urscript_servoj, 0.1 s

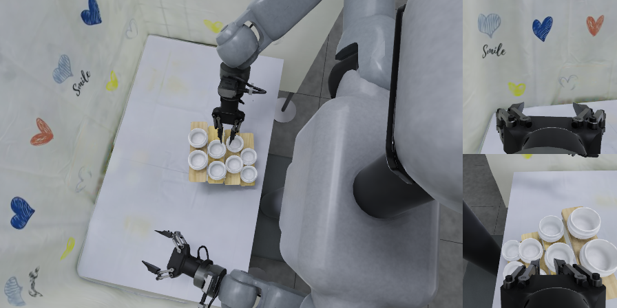R joints 57 3 -113 131 36 -24 -45, 255 -137 211, -2 56 -83, 100 3 0, 26. L joints 99 -73 -33 -129 -10 18 1, 408 209 214, 94 -15 -30, -16 -99 -2, 89. Camera 198 60 1029, 4 -19 -98, -98 -19 0
servoj([0.9935, 0.0535, -1.9659, 2.2913, 0.6346, -0.4196, -0.7898]) # right
rq_move(180) # right
servoj([1.7202, -1.2800, -0.5763, -2.2459, -0.1782, 0.3160, 0.0217]) # left
rq_move(0) # left

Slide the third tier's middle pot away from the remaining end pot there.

servoj([0.9324, 0.1367, -1.9975, 2.2830, 0.6826, -0.3857, -0.6549]) # right
rq_move(177) # right
